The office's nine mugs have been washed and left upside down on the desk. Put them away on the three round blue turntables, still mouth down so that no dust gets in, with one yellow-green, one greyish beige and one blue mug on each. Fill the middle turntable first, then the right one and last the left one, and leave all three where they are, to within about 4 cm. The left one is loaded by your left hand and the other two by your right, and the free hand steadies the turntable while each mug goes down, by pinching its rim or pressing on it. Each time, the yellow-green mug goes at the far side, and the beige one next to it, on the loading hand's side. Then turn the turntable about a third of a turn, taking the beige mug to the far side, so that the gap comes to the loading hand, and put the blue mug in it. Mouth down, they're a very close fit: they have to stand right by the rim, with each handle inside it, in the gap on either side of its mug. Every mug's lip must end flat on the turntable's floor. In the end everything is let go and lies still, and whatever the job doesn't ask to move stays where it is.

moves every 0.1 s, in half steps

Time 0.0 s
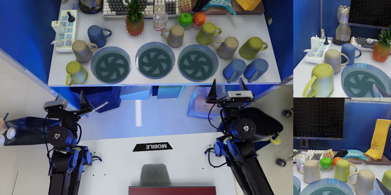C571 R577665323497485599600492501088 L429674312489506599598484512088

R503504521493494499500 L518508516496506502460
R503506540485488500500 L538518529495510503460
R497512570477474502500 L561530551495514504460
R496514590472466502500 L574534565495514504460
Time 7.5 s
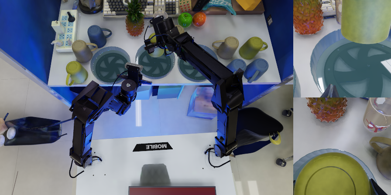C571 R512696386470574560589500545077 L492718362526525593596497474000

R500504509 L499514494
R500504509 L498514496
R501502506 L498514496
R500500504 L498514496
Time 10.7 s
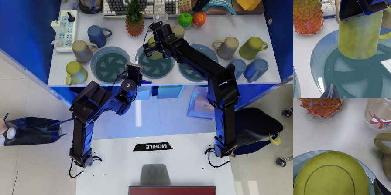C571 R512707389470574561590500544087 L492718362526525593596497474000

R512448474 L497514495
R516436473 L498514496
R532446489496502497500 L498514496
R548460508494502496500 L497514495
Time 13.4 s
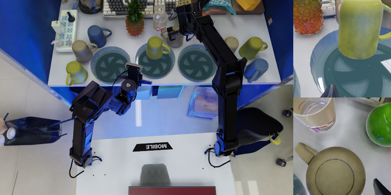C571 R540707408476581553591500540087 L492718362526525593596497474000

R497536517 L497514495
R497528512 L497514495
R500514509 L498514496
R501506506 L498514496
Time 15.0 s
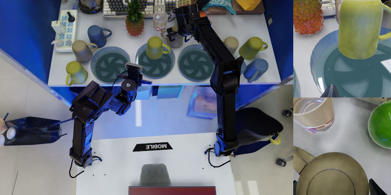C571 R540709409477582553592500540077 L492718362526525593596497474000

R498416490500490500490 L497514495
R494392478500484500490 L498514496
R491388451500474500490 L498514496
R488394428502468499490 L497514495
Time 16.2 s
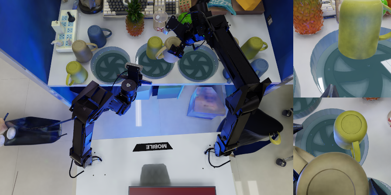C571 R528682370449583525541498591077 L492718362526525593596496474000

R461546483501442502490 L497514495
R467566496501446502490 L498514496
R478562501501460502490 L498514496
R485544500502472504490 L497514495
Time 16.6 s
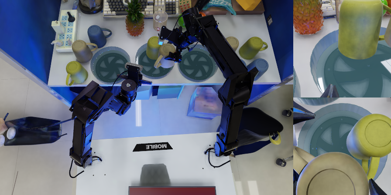C571 R524695369446584509515498599077 L492718362526525593596496474000

R488516499501486506490 L497514495
R489500496501492506490 L498514496
R491494495499496507490 L498514496
R493496494498496505490 L497514495
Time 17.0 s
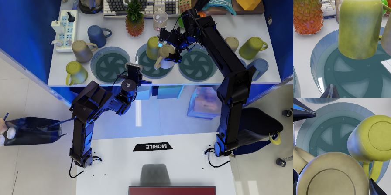C571 R523696369446583508511498599077 L492718362526525593596496474000

R493494494498496505490 L500514496
R494494496498496505490 L498514496
R496496495 L498514496
L497514495
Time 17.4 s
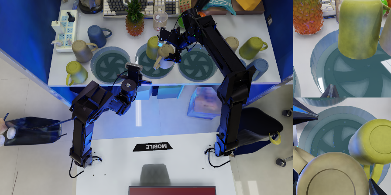C571 R523695369444582507510498600077 L492718362526525593596496474000

L497514495
L498514496
L498514496
L497514495
L497514495
R500514500 L498514496
R503528501498498501490 L498514496
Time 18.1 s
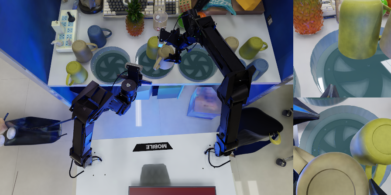C571 R523697368443582506509499600077 L492718362526525593596496474000

R504534503 L498514496
R502532504 L497514495
R500530504 L497514495
R500530504 L498514496
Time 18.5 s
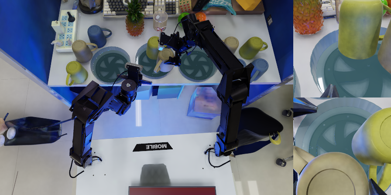C571 R523704368443582505509500600077 L492718362526525593596496474000

R500526504 L498514496
R500522504 L497514495
R500512504 L497514495
R501504502 L497514495
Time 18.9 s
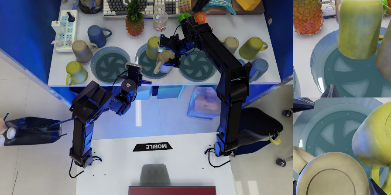C571 R523707369443582505508500600077 L492718362526525593596496474000

R501502502 L498514496
L498514496
L497514495
L497514495
L498514496
L498514496
L497514495
L497514495
L498514496
L498514496
L497514495
L497514495
L498514496
L498514496
L497514495
L497514495
R503502501500500500514 L498514496
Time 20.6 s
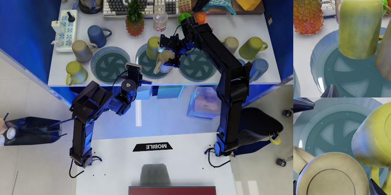C571 R523707369443582505509500600078 L492718362526525593596496474000

R501500502498500501512 L498514496
R499500498499500503508 L498514496
R494496496 L497514495
R494494496 L497514495
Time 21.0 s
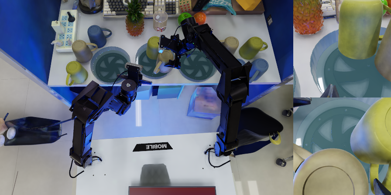C571 R524708369444583506509499600087 L492718362526525593596496474000

R493492499 L498514496
R501478497 L498514496
R512466497 L498514496
R524444495500504500500 L497514495
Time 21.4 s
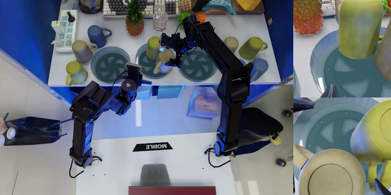C571 R525704369443582505509500600087 L492718362526525593596496474000

R531428495500508500500 L497514495
R553436491500522500500 L497514495
R574452488497536499500 L497514495
R602472488496548497500 L500514491495498504500
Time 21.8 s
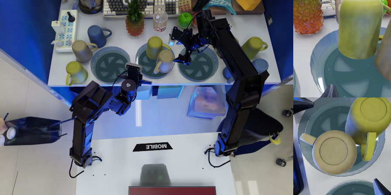C571 R536693367444582514525500597087 L492718362526525593597497474000

R618482487496552497500 L505514487495498504500
R626492487498550496500 L518514476495492504500
R624496486499546498500 L527514468495488503500
R623502484499544498500 L539516462495484503500
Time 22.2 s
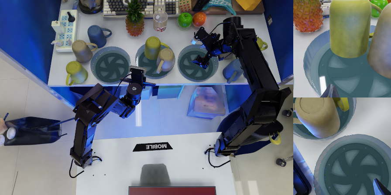C571 R560691363451582529553502584087 L497718358520525595598497480000

R625504484499542498500 L542514463495480503500
R625508484498542496500 L547514467495480504500
R624510482498542496500 L547514474495480504500
R623514480496542497500 L547514482495478504500
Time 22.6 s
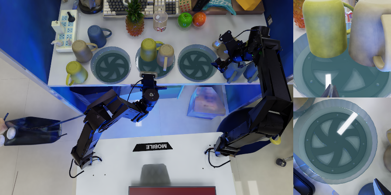C571 R584692360461583540575503567087 L507718353507525597600497494000

R626514481496544497500 L550514488495478503500
R619518482496544497500 L553514495495480503500
R615518482496546497500 L552512502495480503500
R587518488497542499500 L551512509495482503500
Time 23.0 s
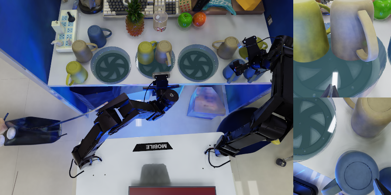C571 R606695356474584547591504542087 L518718353493525596600498508000

R564518495497540499500 L549512515495482503500
R530510499499524498500 L546512523494480501500
R514502502501510497500 L544510528496480500500
R507500501 L528510522496486502500
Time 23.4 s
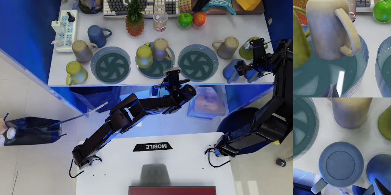C571 R611697355480585549595504531087 L528718358480526594598499521000

R504502500 L514510516496492502500
R504502500 L508510512
R504500500 L507510510
L505510506
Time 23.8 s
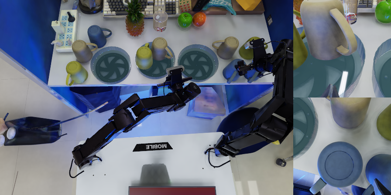C571 R612697355481585550595503530087 L529718359476526594597500525000

L504510505
L504510505
L504510505
L504510505
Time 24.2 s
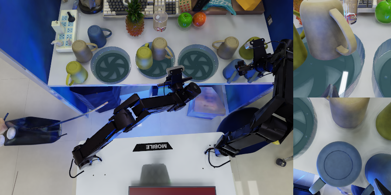C571 R612697355482585550595503530087 L529718359476526594597500525000

L503510505
L502510504
L504510503
R501516506501502497500 L504474503
R501532511502504495500 L504440503
R500542515502504495500 L503436505
R499546521 L503434507505496491500
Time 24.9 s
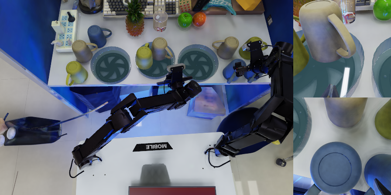C571 R612703357485585551596500528087 L529714359477530593597505522000

R497548521 L492448488507502488500
R496548520 L478458466507510488500
R496536515 L456458457508522485500
R499526512 L435458455510530484500
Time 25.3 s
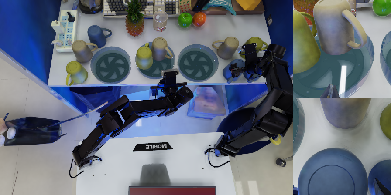C571 R612711360485585551596500528087 L521713350487532594599505512000

R499512507 L422466484512532483500
R499508503 L418476509512532483500
R498502501499500498478 L434482533511524486500
R497498499499500498478 L461482538512520488500
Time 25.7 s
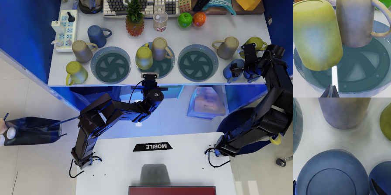C571 R612711360486585551596500527077 L504716350504532595600502495000

R500498500498500501488 L490474527512512488500
R500500500498500501489 L502466514510506489500
R496500502500500500489 L508468507509502491500
L504470509509500491500
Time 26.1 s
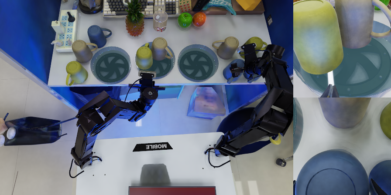C571 R612711360486585551596500527077 L503717352509532594599501490000

L504466509509498491500
L502468510509498491500
L502474508507498492500
L501482506505498496500
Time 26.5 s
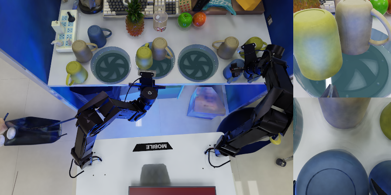C571 R612711360486585551596500527077 L504714353510528595599498490000

L499490503
L498496501
hold
hold
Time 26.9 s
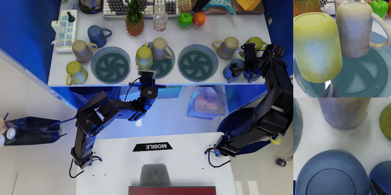C571 R612711360486585551596499527077 L504713353510528596600497490000

R499476498 L500512500
R497452499 L500524500501500502500
R477430498500502500490 L500534500
R457422493 L500536500
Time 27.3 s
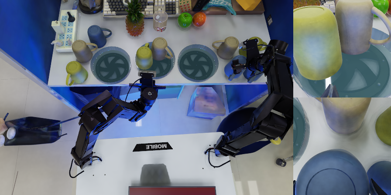C571 R609702360487585552596499527077 L504716353510527596600498490000

R423432492497506504490 L500536500
R404440494497508504490 L498536501
R390452496496510502490 L509528496499496503500
R390456501498512501490 L521528488494494505500
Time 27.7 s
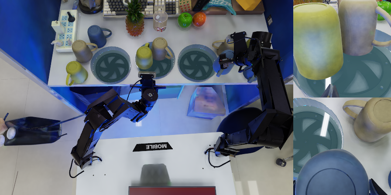C571 R589691360488585551597499525077 L505718354506523597600496495000

R390462505500512500490 L534528484492492506500
R390464510500512500490 L542528485492490506500
R390466514500512500490 L543528489492490506500
R390468516500512500490 L541528494490488507500
